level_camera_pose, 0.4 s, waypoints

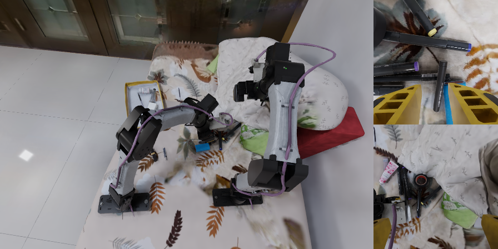R 241 550 476, -2 88 48, 100 0 4, 94. L 110 803 455, 40 91 4, 15 -2 -99, 28. Camera 868, 0 84 54, 100 0 0
R560638369498588548600500504094 L528701364540591504515498401028

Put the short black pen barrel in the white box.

L532699362544590502507499400028
